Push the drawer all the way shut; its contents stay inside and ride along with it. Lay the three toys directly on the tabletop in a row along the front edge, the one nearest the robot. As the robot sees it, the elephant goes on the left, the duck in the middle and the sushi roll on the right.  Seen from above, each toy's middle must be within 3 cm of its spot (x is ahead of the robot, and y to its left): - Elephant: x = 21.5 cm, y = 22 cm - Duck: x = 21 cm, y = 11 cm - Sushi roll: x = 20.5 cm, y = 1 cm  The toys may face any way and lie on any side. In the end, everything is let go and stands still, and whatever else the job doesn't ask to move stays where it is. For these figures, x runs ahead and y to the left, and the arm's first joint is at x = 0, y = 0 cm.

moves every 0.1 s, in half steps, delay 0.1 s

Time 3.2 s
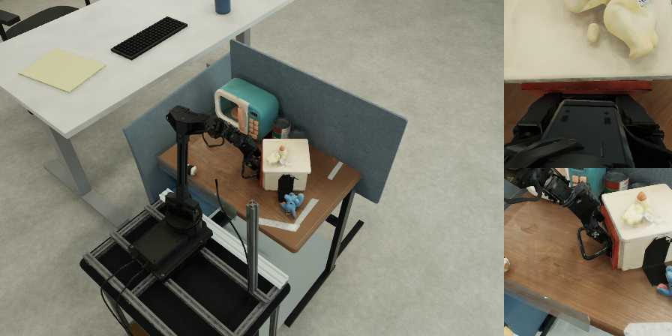C547 R501746481553585496506501600051

R521504503
R520504501
R520502501
R514502502
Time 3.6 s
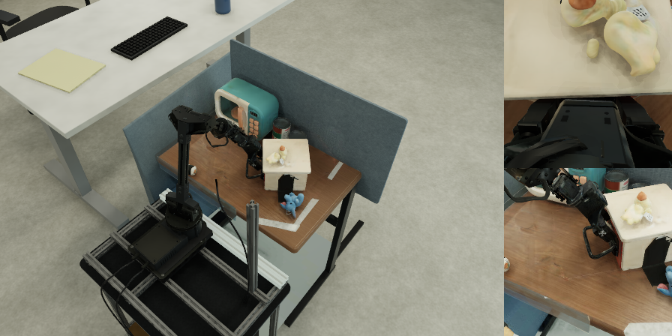C547 R504746481553584496506501600051

R510504501
R508504501
R508502503
R510504501
R510504501
R508504503
R508502501
R508504501
R510504501
R510504501
R508504501
R508504501
R480482503501498506500
R452462504499494508500
R461448509500486514500
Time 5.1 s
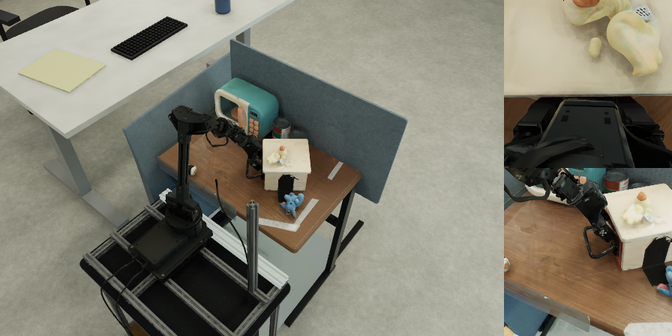C547 R502745481551586495504503600051

R479440511501474520500
R497440508501476522500
R503436508503478522500
R514440498501480522500
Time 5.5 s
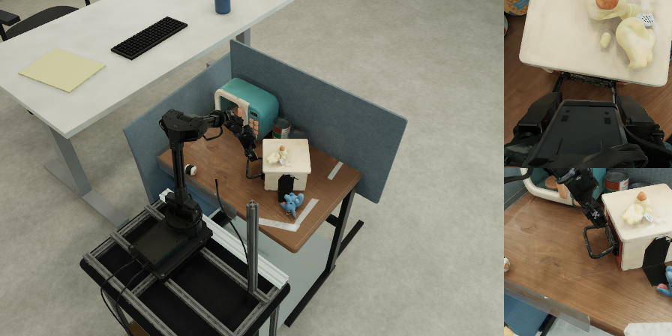C547 R497736481537593499484508598051

R521442493501480520500
R530452484501480520500
R535462477501480522500
R539470477501482520500
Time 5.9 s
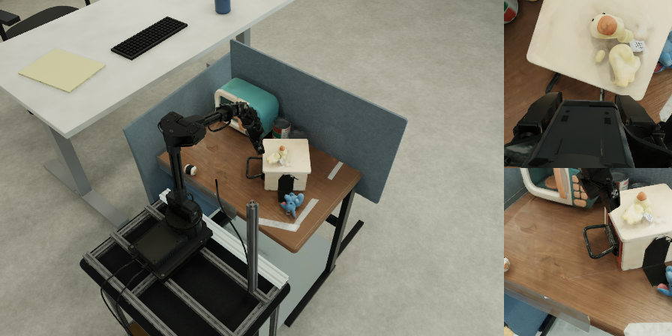C547 R500728479520598499466508594051

R536476481500486516500
R526482485502488514500
R515492494501494508500
R513494494501496506500
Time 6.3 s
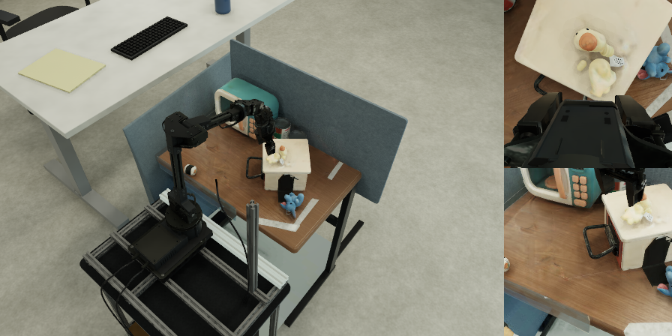C547 R506724474509600500455504589051

R514492496501492508500
R515490494501494508500
R515490494501494506500
R514492496503494506500
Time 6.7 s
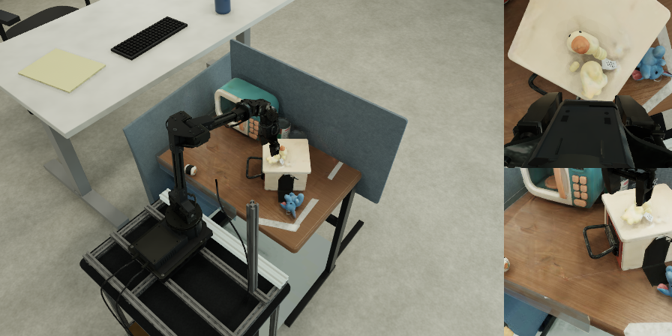C547 R508723472504600498450504587051

R514492496503494508500
R512492496501496506500
R508494501
R504496503
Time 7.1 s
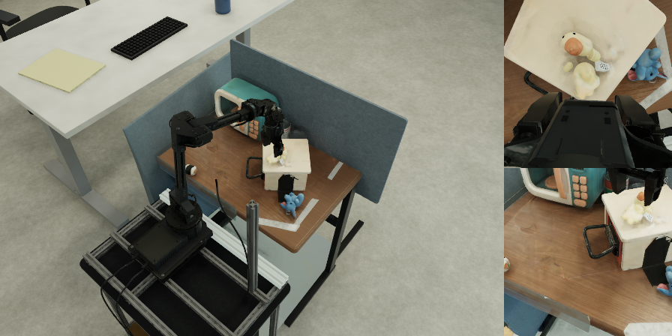C547 R510722471500600497447502585051

R502496504
R502496504
R502494504
R502496504
R502494504
R502496504
R501496504
R501496504
R502494504
R502494504
R502496504
R502512502
R500526502
R500540502
R502552504
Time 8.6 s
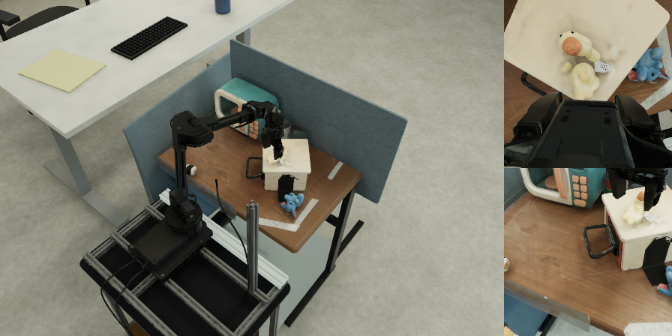C547 R510725471499600497447502584051

R502544504
R502536502
R502522504
R502514504
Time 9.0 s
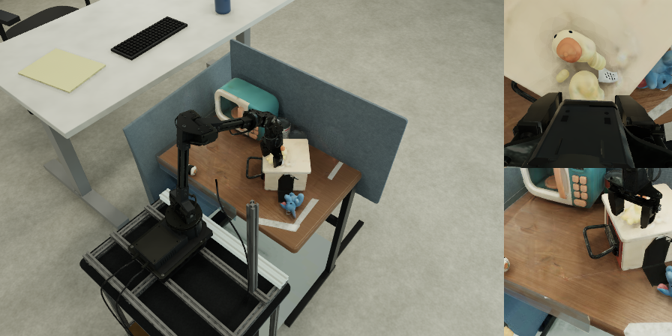C547 R509734471499600497446502584051

R502508504504502499494
R504504503504502499494
R502502504504502499488
R502502502502502500488
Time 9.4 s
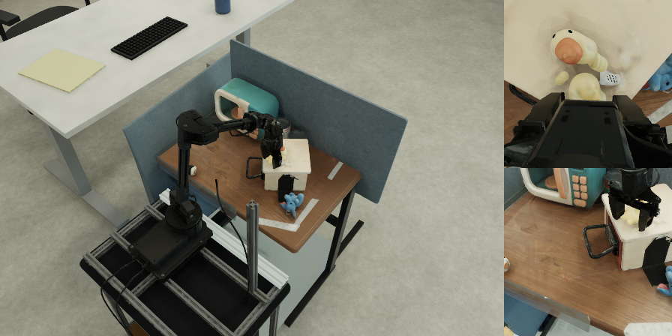C547 R509735471499600497446502584044

R504502501502500500488
R504502501502500500488
R502500504502502500488
R502496504502502500488
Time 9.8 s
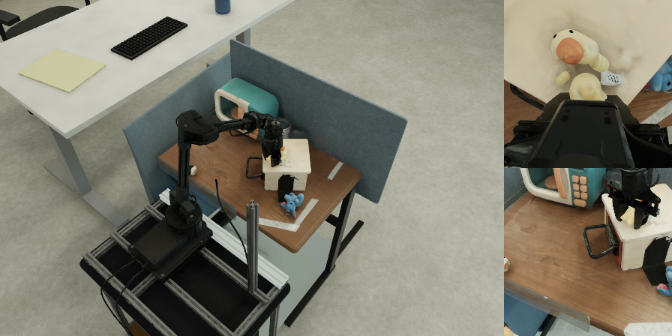C547 R509735471499600498446501584027

R504482501502500500488
R504468503502500500488
R502448504504502499494
R505432505506502497494
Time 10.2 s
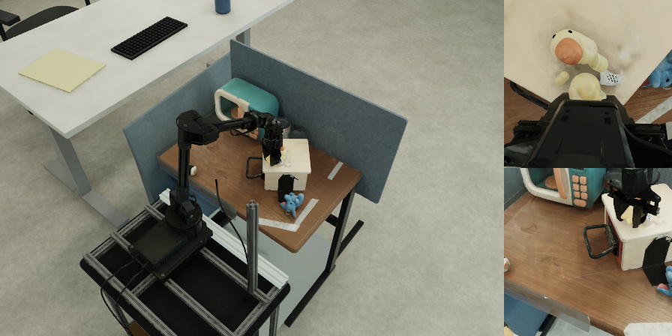C547 R509734470497600496446502584023

R507450505505500495494
R507476505505500495504
R502490502
R502490504
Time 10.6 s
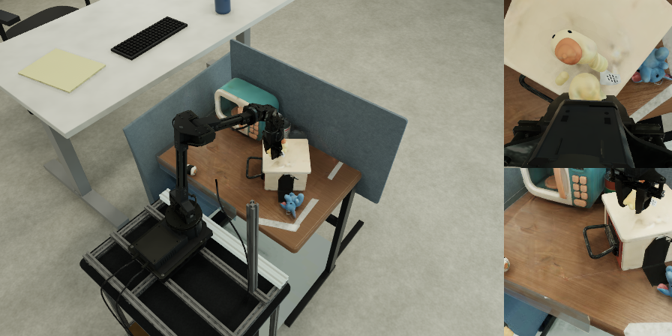C547 R510727471498600497447502585023

R502490504
R502490504
R502490504
R502490504
R502490504
R502492502
R502494502
R500496502
R500496500
R500496502
R502496502
R500496502
R500496500
R502496502
R502496502
hold
R500496500
R472490502502494500500
R442486501502488500500
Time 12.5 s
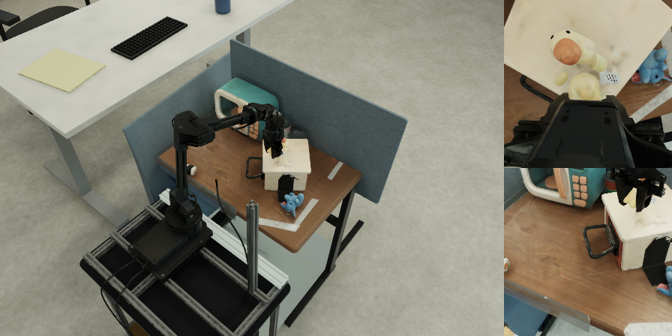C547 R510726471499600498447502585023

R444486501502490500500
R442508507502488500500
R438530504500488500500
R430538505500490500500
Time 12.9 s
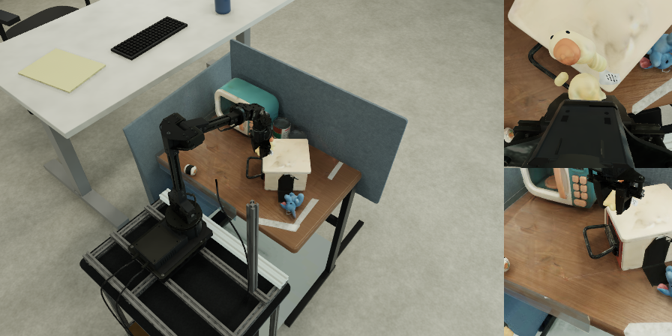C547 R499726470498600497441501580023

R455520508502492500500
R456522506502492500500
R446530505502492498500
R434538503500488500500
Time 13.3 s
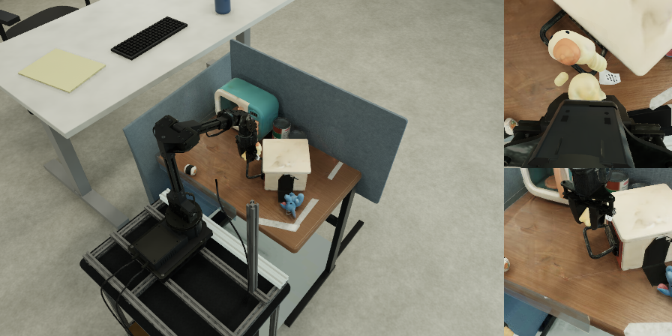C547 R489732470497600497437501578023

R458522503502490498500
R458524503502492498500
R446532505504490498500
R432538503500486500500
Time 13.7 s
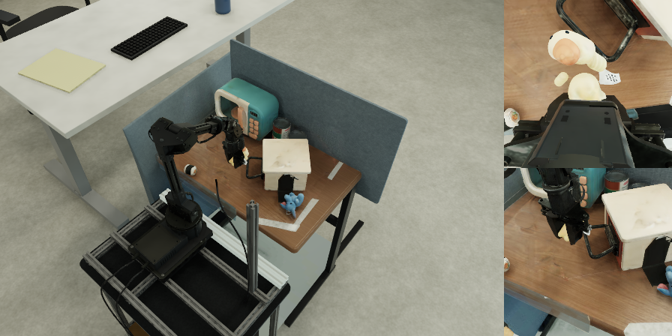C547 R479738470498600497433501574023

R458524503500492500500
R458526503502490498500
R446534505502490498500
R434542503500486500500
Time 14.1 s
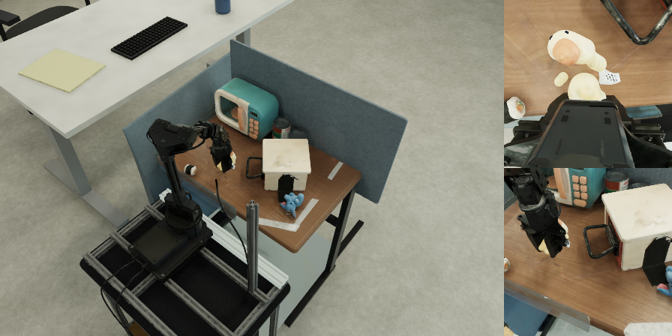C547 R470743471499600498429501570023

R458530501500490500500
R467532498498490500500
R470538500500492500500
R469542498498492500500
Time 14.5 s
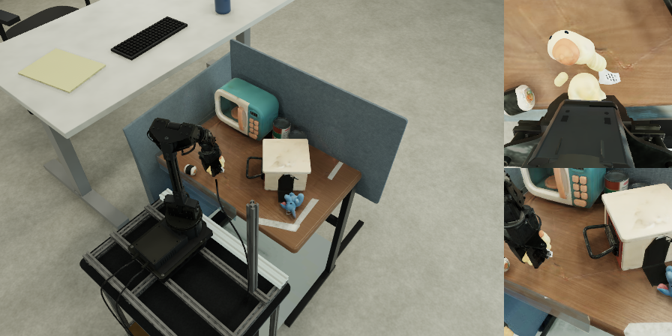C547 R462749471500600499424500566023

R475534497498494500500
R478528499498494500500
R482522498
R486518498
